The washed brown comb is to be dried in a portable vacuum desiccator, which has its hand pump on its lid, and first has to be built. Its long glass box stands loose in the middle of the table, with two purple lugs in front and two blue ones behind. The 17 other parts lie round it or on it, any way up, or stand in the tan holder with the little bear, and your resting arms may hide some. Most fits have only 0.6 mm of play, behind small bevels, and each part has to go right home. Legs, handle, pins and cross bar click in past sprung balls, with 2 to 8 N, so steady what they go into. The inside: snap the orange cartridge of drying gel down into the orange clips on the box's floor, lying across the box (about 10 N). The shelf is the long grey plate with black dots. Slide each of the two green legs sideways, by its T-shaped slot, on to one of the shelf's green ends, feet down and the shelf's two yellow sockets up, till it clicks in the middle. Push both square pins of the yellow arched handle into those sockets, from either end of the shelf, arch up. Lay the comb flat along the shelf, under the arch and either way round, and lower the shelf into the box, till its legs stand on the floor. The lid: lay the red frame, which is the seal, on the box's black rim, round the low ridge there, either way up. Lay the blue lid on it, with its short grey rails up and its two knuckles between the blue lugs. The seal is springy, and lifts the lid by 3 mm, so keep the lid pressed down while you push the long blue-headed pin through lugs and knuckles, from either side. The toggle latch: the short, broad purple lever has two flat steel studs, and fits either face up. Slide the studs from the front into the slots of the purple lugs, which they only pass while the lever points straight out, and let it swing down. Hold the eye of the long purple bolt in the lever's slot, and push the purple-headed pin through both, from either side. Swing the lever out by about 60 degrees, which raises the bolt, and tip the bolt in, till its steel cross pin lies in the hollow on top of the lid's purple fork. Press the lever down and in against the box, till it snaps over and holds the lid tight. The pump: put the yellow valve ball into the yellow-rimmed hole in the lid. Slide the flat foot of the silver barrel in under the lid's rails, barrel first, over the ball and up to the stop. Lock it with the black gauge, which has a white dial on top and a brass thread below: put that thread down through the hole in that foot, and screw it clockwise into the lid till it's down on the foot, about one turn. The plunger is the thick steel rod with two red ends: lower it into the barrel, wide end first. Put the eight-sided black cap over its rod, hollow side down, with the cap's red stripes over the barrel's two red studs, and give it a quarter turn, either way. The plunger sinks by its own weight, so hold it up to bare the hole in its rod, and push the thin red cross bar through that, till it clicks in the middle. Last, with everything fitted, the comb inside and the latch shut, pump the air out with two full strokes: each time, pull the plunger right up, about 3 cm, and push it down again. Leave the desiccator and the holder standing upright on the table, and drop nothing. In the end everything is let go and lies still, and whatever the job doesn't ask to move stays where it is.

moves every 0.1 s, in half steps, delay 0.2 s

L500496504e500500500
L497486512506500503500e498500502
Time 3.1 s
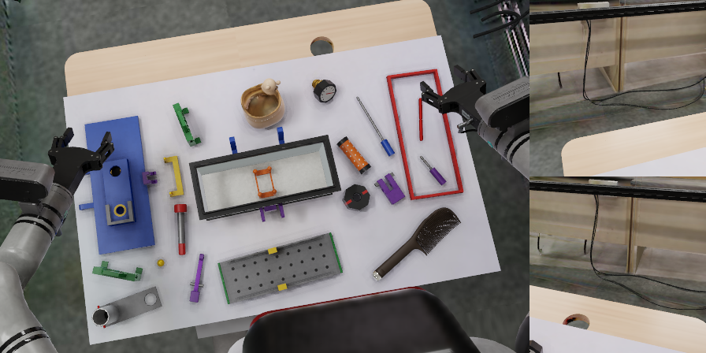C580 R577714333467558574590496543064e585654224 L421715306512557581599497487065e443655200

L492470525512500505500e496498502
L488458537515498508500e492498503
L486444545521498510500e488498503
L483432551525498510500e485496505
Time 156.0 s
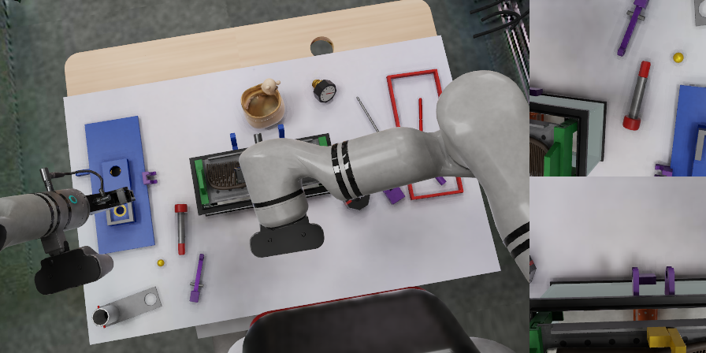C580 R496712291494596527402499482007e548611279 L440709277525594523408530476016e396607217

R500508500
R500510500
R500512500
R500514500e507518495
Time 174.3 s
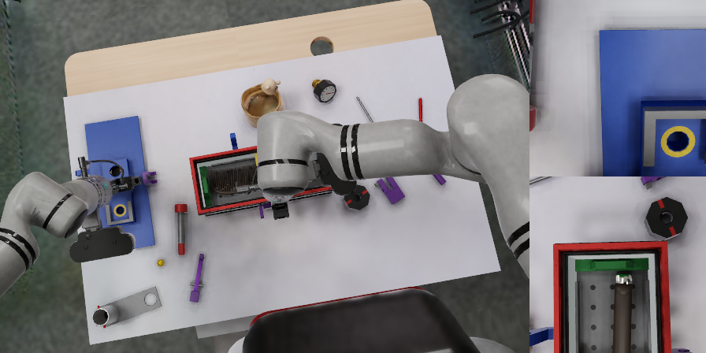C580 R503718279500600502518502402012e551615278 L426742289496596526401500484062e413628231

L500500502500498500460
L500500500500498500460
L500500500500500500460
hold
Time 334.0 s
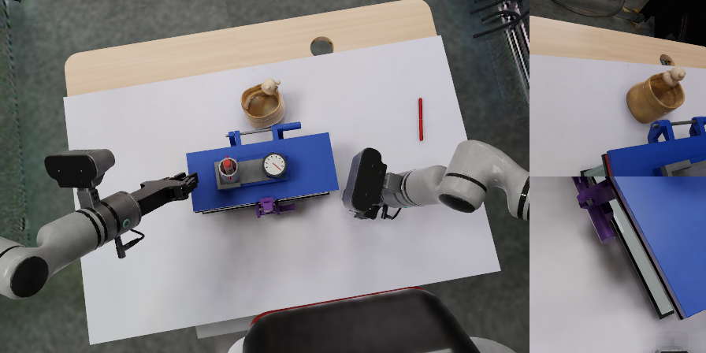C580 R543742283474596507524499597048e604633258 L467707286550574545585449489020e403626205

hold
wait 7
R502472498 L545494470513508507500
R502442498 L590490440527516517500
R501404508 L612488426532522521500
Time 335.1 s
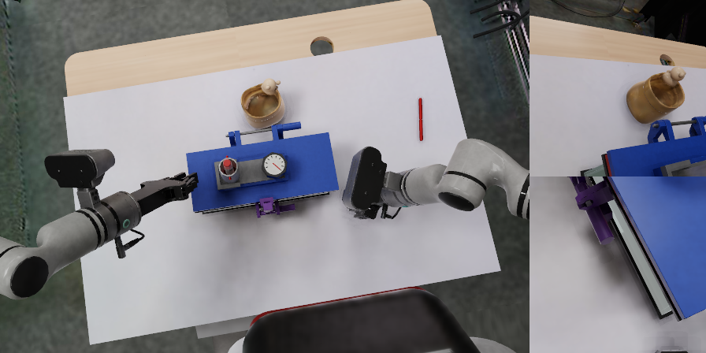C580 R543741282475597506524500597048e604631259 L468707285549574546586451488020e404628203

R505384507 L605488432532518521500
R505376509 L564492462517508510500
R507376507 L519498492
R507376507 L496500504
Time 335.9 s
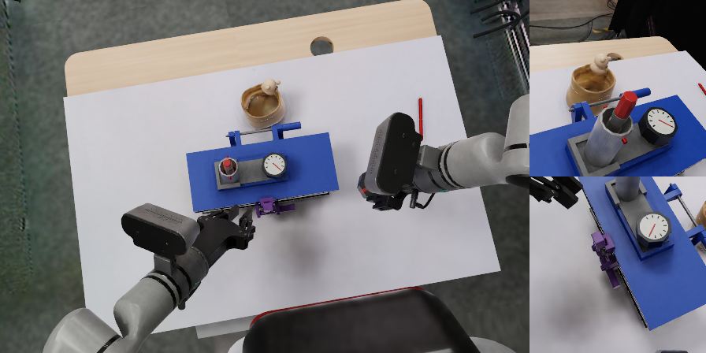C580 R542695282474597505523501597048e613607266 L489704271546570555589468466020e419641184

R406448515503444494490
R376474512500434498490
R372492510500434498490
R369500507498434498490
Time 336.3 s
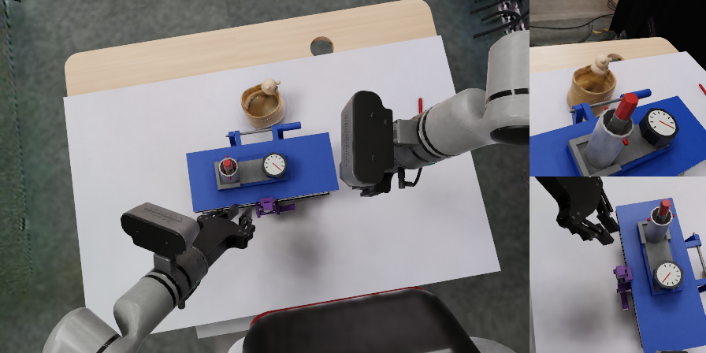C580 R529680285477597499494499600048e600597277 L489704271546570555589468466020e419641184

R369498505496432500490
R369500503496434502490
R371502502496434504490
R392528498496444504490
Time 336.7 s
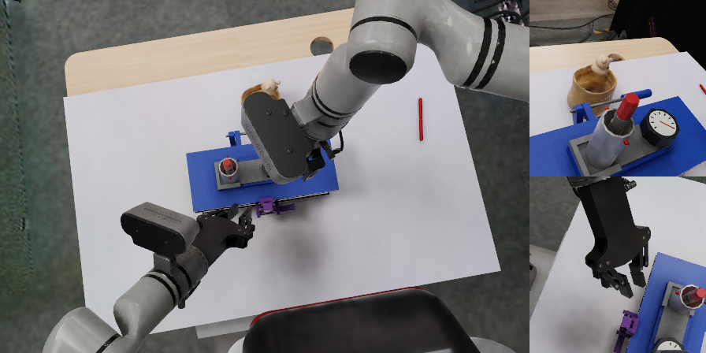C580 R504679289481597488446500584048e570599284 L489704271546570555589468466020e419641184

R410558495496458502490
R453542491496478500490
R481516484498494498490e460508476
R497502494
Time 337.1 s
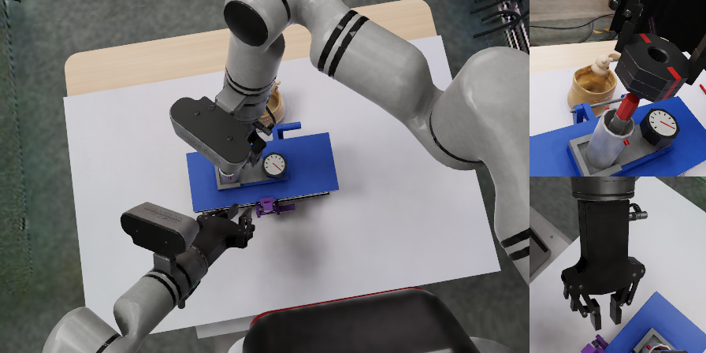C580 R484685291485597479420500559048e541600278 L489704271546570555589468467020e419641184

hold
hold
hold
hold
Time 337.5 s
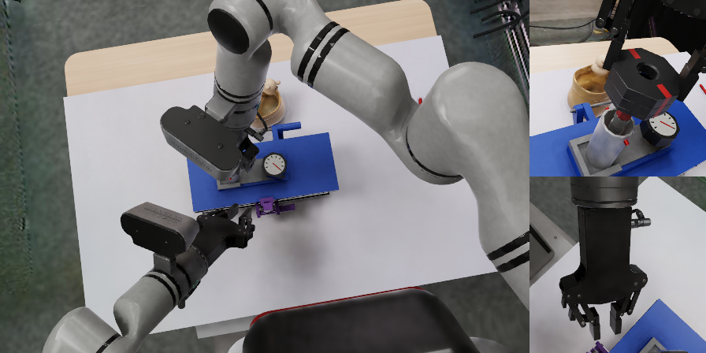C580 R483686289486597479419501558048e537601276 L489704271546570555589468467020e419641184

R500504502
R500510502
R498512500
R498512500
R500512502
R500512502
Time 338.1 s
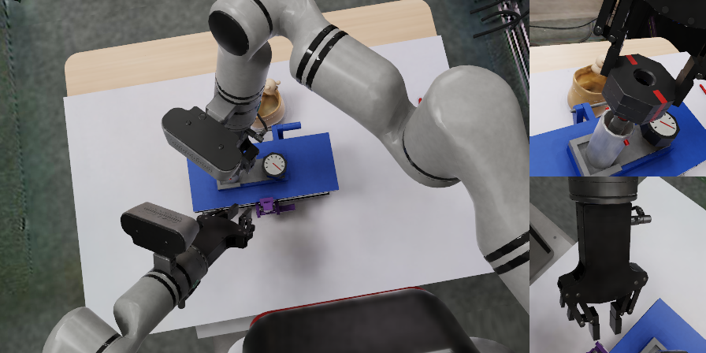C580 R483688289486597479419501558048e536602275 L489704271546570555589468467020e419641184

R500512500
R500512500
R500512500
R502512502
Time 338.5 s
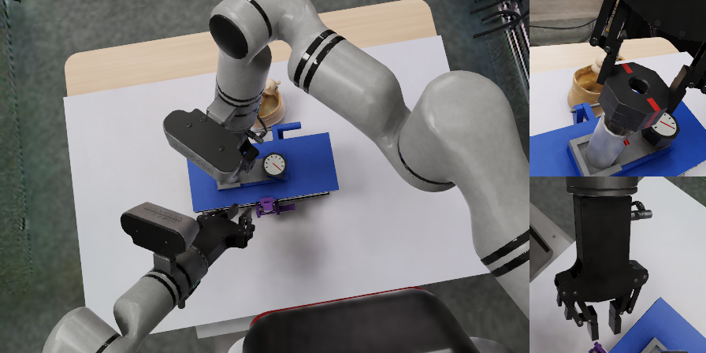C580 R483690289486597479419501558048e535603274 L489704271546570555589468467020e419641184

R502510502
R500508502
R500510500
R498510500
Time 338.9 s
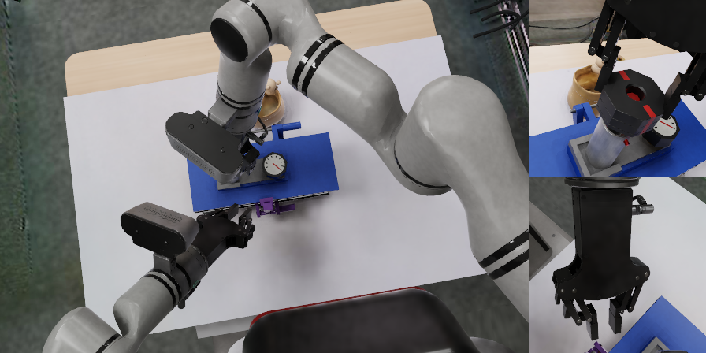C580 R483692290486597479419501558048e535604274 L489704271546570555589468467020e419641184

R498512500
R500514500
R498512500
R498508502
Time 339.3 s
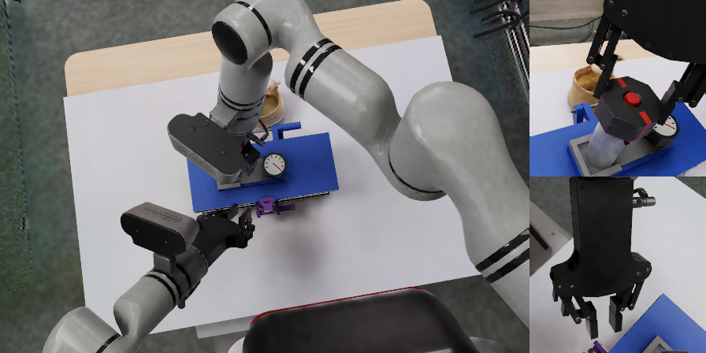C580 R483695290486597479419501558048e533605273 L489704271546570555589468467020e419641184

R496506500
R496508498
R498508500
R498506500
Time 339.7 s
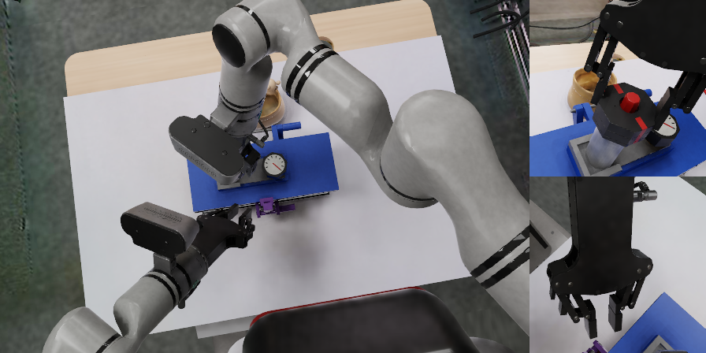C580 R483697290486597479419501558048e532606271 L489704271546570555589468467020e419641184

R498506500
R498506500
R498506500
R500506500
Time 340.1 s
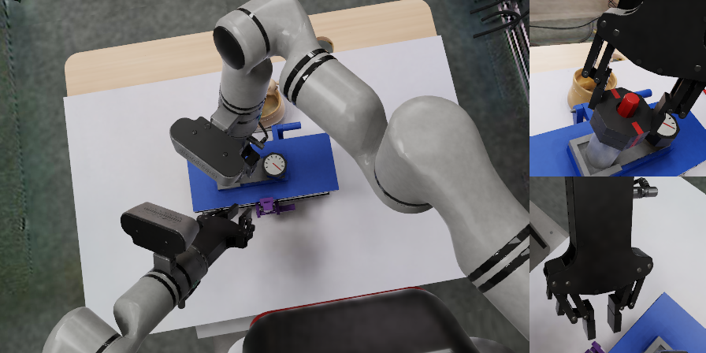C580 R483698290485597479419501558048e531607270 L489704271546570555589468467020e419641184

R500506500
R498506500
R498508500
R500508500
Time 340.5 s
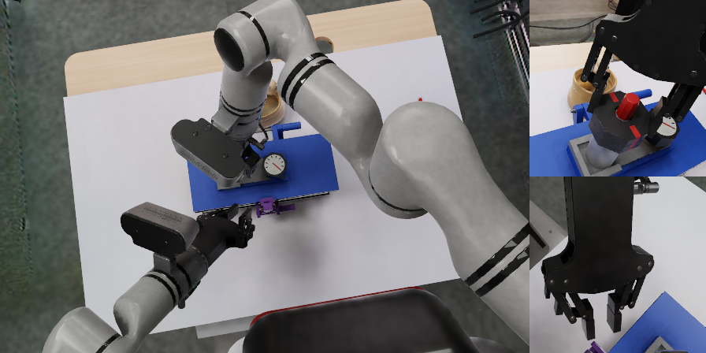C580 R483699290485597479419500558048e529607269 L489704271546570555589468467020e419641184

R500500500
hold
hold
hold
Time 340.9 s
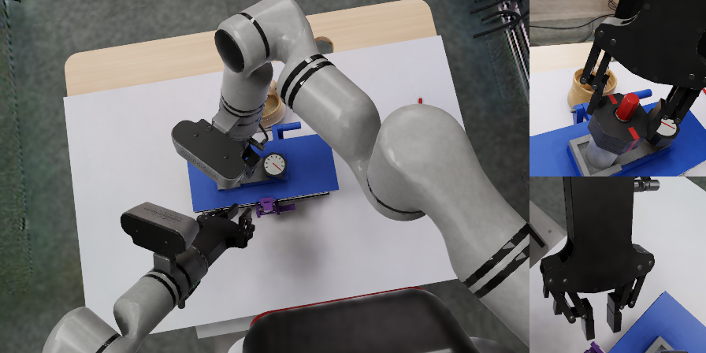C580 R483700290485597479419500558048e528607268 L489704271546570555589468467020e419641184

R500502500
R498504500
R498504500
R500500500
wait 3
R500500500500516500490
R500500500500532500490
R500500500502520500490
R500500498504508498490e469496467
hold
hold
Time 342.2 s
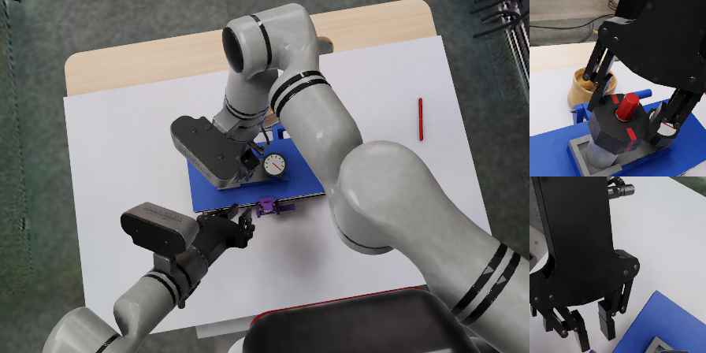C580 R483700290483597481427501569048e521606261 L489704271546570555589468467020e419641184

hold
hold
Re501474510
Re508450523
Re521448534
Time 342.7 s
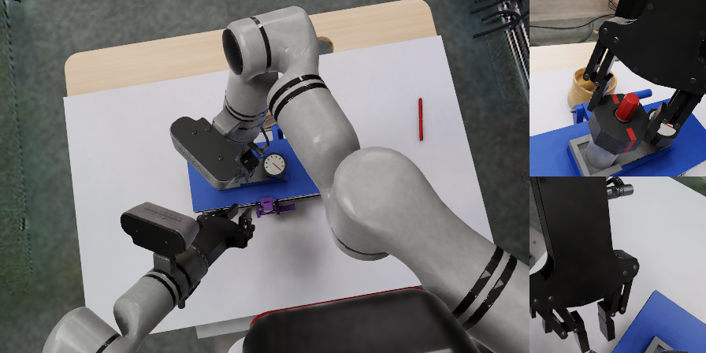C580 R483700290483597481428500569048e521605260 L489704271546570555589468467020e419641184

Re527464535
hold
hold
hold
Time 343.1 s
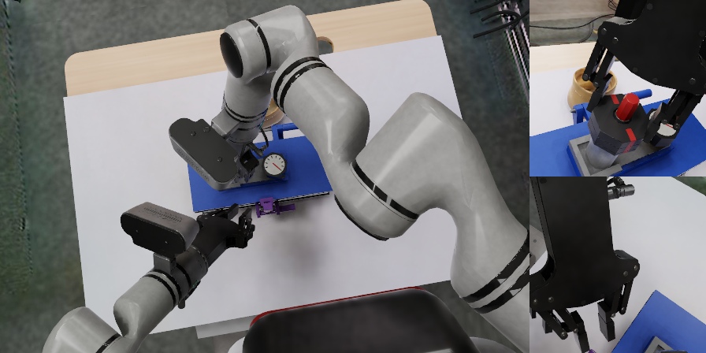C580 R483700289483597482427500569048e524596266 L489704271546570555589468467020e419641184

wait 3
Re520492520
Re541492538
hold
hold
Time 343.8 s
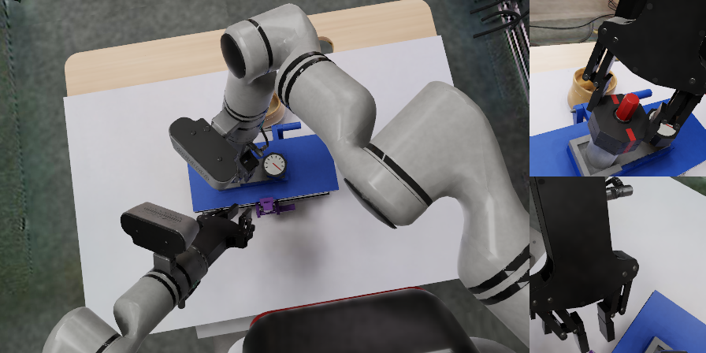C580 R483700289483597482428500569048e526595268 L489704271546570555589468467020e419641184

hold
hold
Re523506516
Re541520530
Re547536529
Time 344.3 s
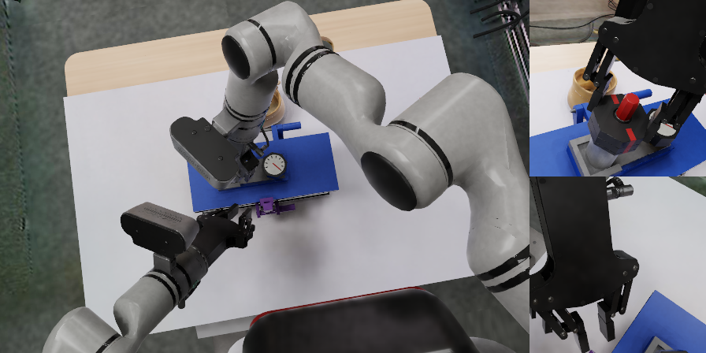C580 R483700289483597482428500569048e530596271 L489704271546570555589468467020e419641184

hold
hold
hold
hold
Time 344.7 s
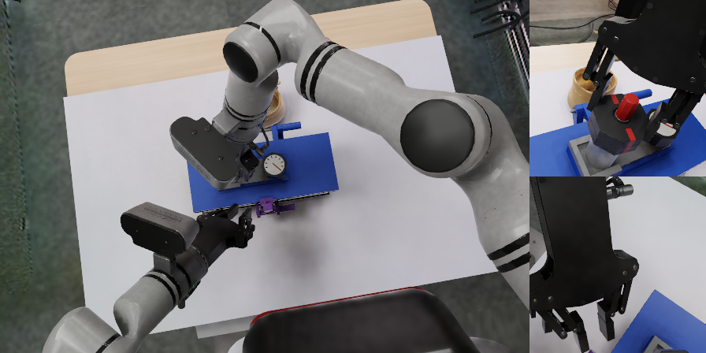C580 R483700290483597482428500569048e537600276 L489704271546570555589468467020e419641184

R500502500500514500490
R500502500500530500490
R500500500500534502490
R500500500500534502490
R500500500500534500490
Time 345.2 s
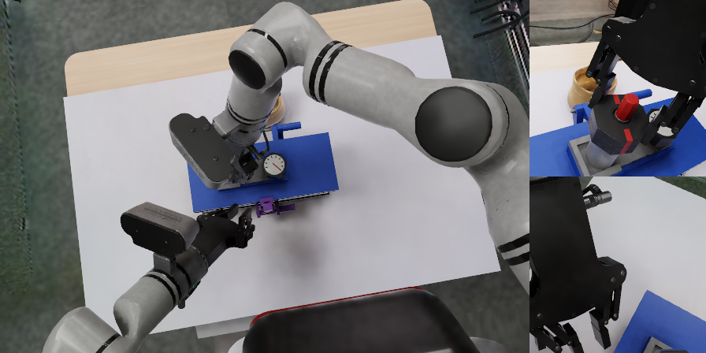C580 R483700289481597484439501579048e539597278 L489704271546570555589468467020e419641184

R500500500502534500490
R500500500502534500490
R500500500500534500490
R500500500500534500490
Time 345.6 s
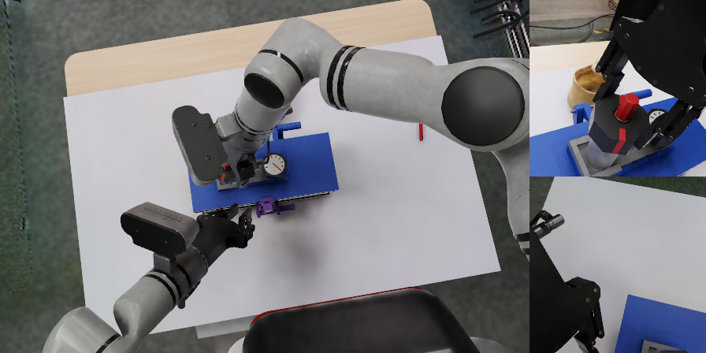C580 R483700289477597490462501593048e542591279 L489704271546570555589468467020e419641184

R500500500502534500490
R500500500502534500490
R500500500500532500490
R500500500500532500490
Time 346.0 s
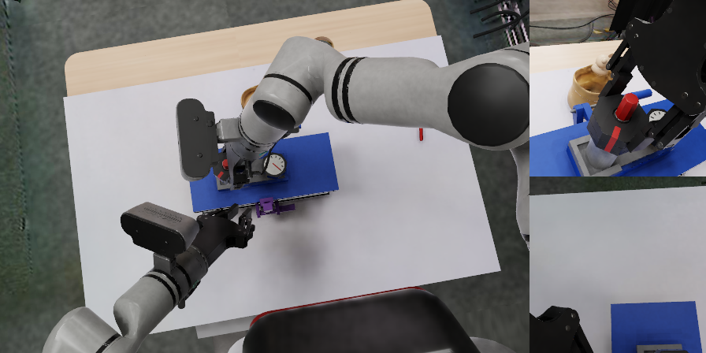C580 R483700289475597497489501599048e542586279 L489704271546570555589468467020e419641184

R500500500502534500490
R498500500502534500490
R498500500502532500490
R498500500500534500490
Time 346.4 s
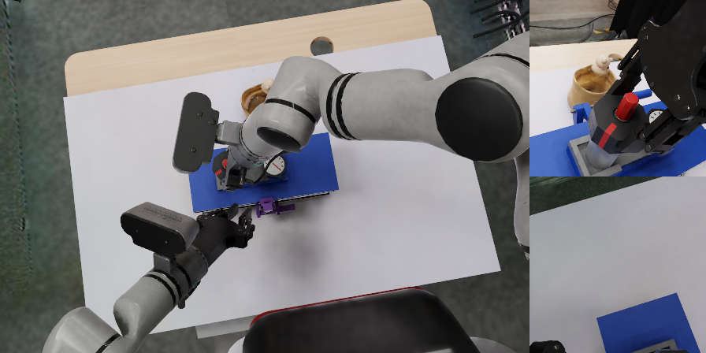C580 R483700289475597503516501599048e538581276 L489704271546570555589468467020e419641184

R498500500500534498490
R498500500502534498490
R500502500502532500490
R498500500502532500490
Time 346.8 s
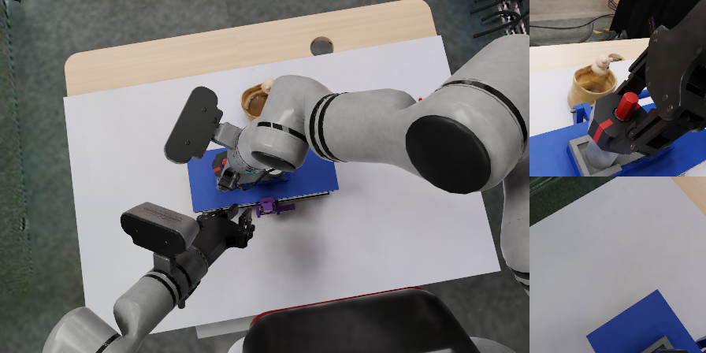C580 R483700289477597509542501591048e531577270 L489704271546570555589468467020e419641184

R498500500502534500490
R498502500502518500490
hold
hold
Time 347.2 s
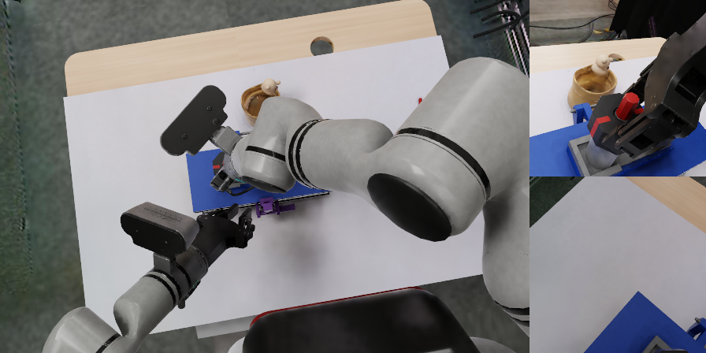C580 R483700289479597515562501579048e525575264 L489704271546570555589468467020e419641184

hold
R500500500500500500514
R500500500500500500508
R500500500500500500505
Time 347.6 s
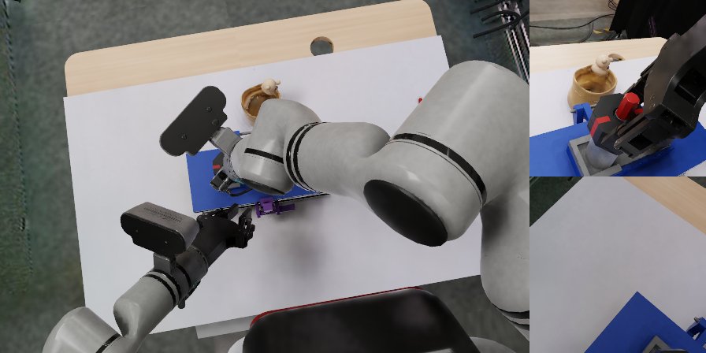C580 R483700289480597515562501578048e525575264 L489704271546570555589468467020e419641184

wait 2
R500500502
R500500502
R498500500
R502480496
R509458495
R508446499
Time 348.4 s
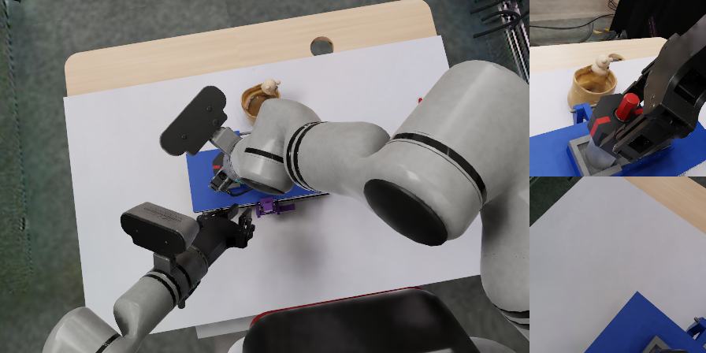C580 R484700289480597515562501578055e525574263 L489704271546570555589468467020e419641184

R512446501
R524456504
R533462511
R519478512
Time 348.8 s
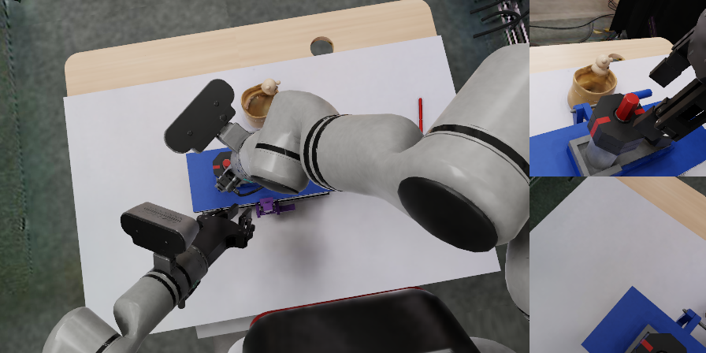C580 R487691288480597515562501578055e528566262 L489704271546570555589468467020e419641184

R501490508
hold
hold
R500498504e502500502
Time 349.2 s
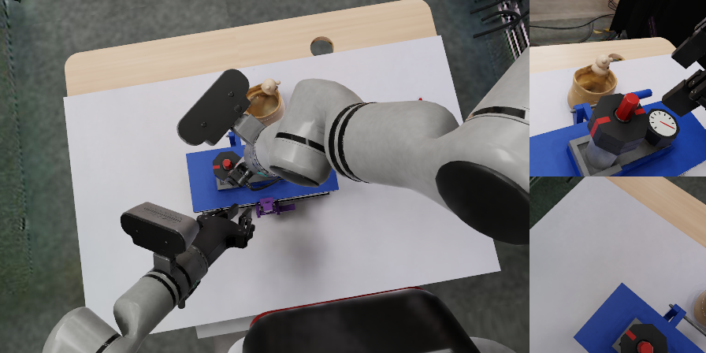C580 R491687289480597515563501578055e532562263 L489704271546570555589468467020e419641184

R503500514500504500500e502504504
R509504527500510498500e503510510
R518510540500514496500e505516515
R527516551500516496500e506520519
R536518560498522496500e510526523
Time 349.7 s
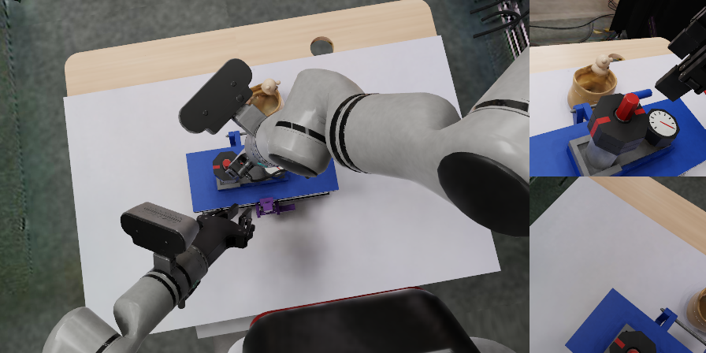C580 R492687293481597516566500575055e532563265 L489704271546570555589468467020e419641184

R544520565499526494500e512530525
R552522569499528494500e513534527
R562526570497528492500e517540530
R570528569495532491500e519544532
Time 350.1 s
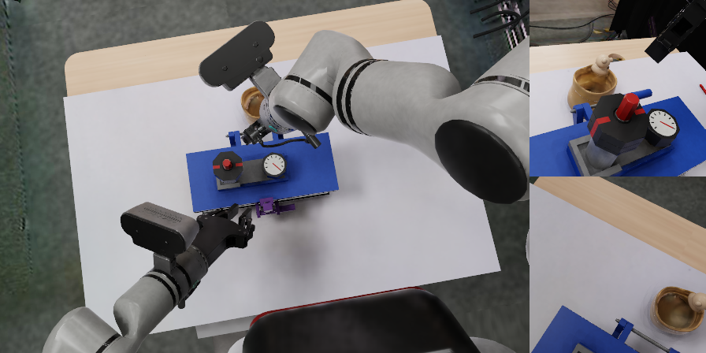C580 R499690306487597519577498563055e535569269 L489704271546570555589468467020e419641184

R576530566495532493500e521546530
R582530562495532493500e525550529
R585530554495532493500e528554527
R588532547493530493500e530556525
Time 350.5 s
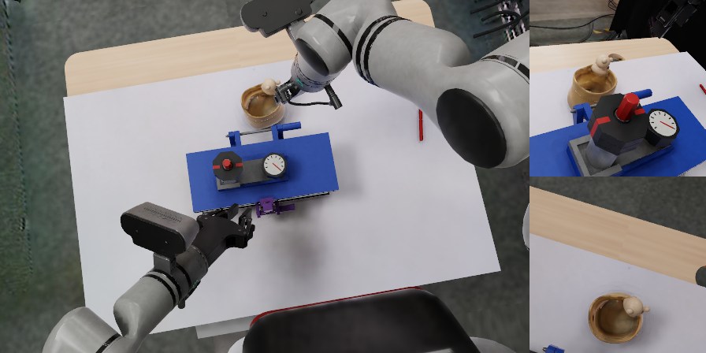C580 R514695322497598519589495545055e539578275 L489704271546570555589468467020e419641184

R591534539493530493500e532562523
R590534529492528495500e534562519
R589532519490526495500e537562516
R583530512490524497500e539566512
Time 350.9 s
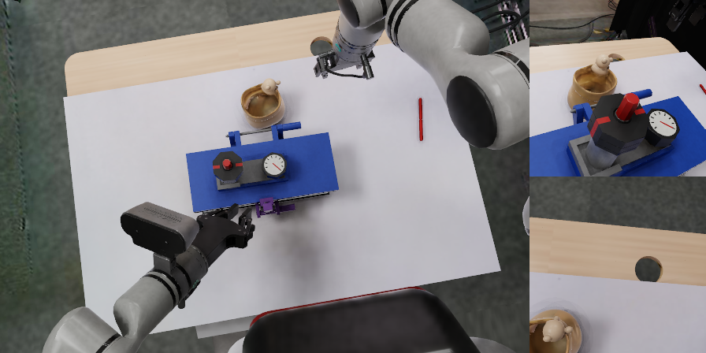C580 R532701333505599515597492524055e545589280 L489704271546570555589468467020e419641184

R576530499490520499500e538564506
R569530491490518499500e538562502
R560526486490514499500e539566496
R557526475490512499500e537566492
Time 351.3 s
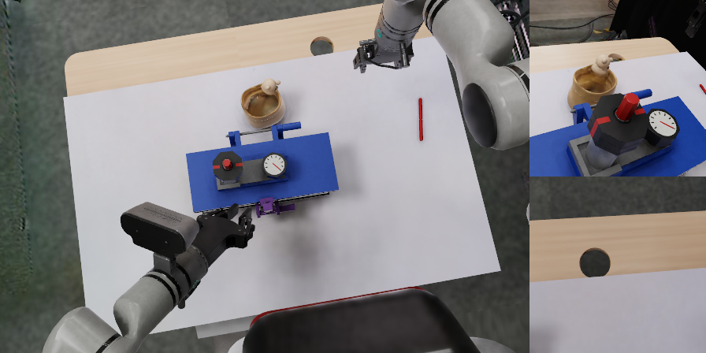C580 R549706335508599508599491509055e553601283 L489704271546570555589468467020e419641184

R549524469488508501500e537566488
R543518468490506501500e540578480
R541516466490504501500e539590472
R538512463492498501500e536608461
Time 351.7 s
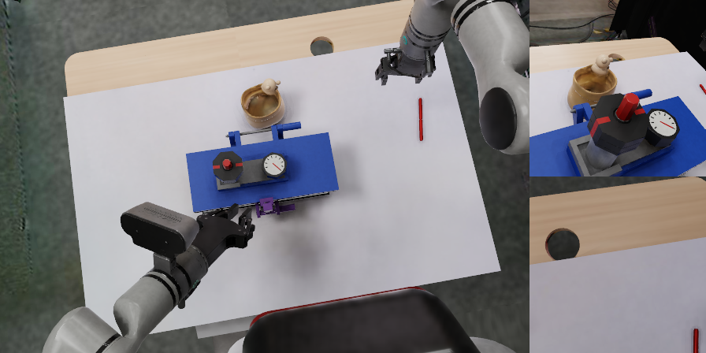C580 R559711330508600499600492502055e561609283 L489704271546570555589468467020e419641184

R536510461492496501500e527626448
R534506463494494501500e510640439
R533502467496496502500e492642433
R538502463496498500500e477632431
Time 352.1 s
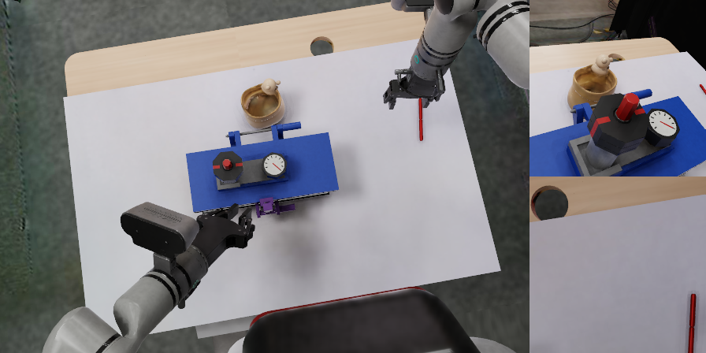C580 R562715320505599490600495504055e572613282 L489704271546570555589468467020e419641184

R538506457494500499500e468616435
R541508450492504497500e471590445
R536512437488506497500e484564454
R517514445488500499500e501534474
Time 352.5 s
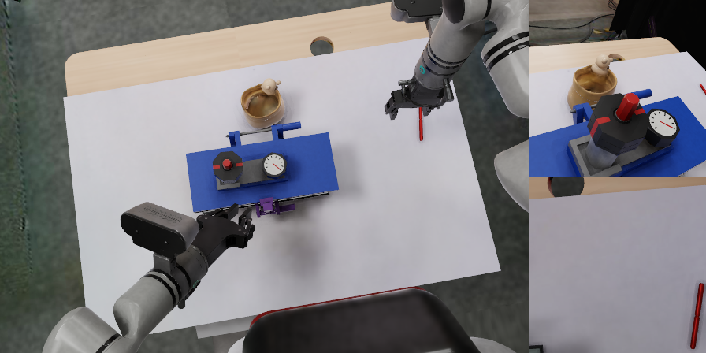C580 R563714316502599489599499511055e576626275 L489704271546570555589468467020e419641184

R494506475496496504500e505514486
R499502486e505510492
R499502492e502506496
hold
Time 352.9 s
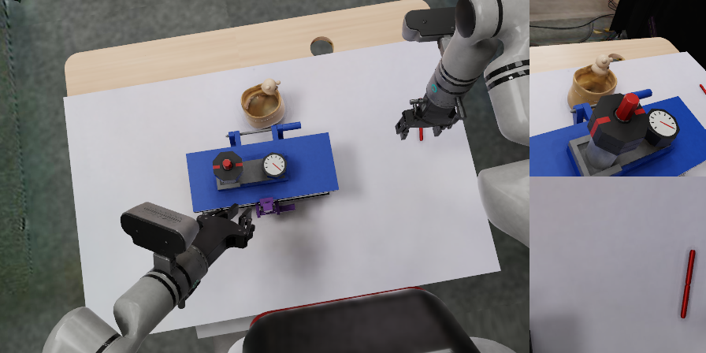C580 R567716307503599483599499510055e575634270 L489704271546570555589468467020e419641184

hold
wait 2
R547502531508474477500
R595504561518450456500
R609502577523442448500
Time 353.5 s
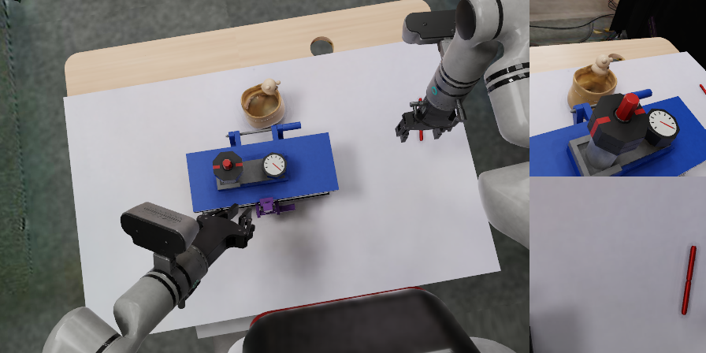C580 R569716308507598484599496514055e575634269 L489704271546570555589468467020e419641184

R609506573521442448500e537504492
R589498553529436467500e605520454
R577486540533428487500
R526478480528436527500
